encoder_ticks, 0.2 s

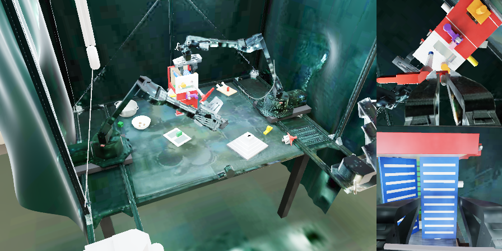R joints -25 27 -30 -13 89 66, 251 -31 216, 24 -5 -97, -1 -100 5, 46. L joints -25 38 -8 74 98 12, -13 -8 186, 97 -19 -17, 1 70 -72, 7. Camera -1021 484 936, 73 -30 -62, -38 -93 0
1761,2350,1704,1899,3060,2794,46,1760,2475,1954,2887,3161,2185,7

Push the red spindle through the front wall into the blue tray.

1761,2350,1704,1900,3060,2794,0,1764,2474,1958,2889,3158,2182,0
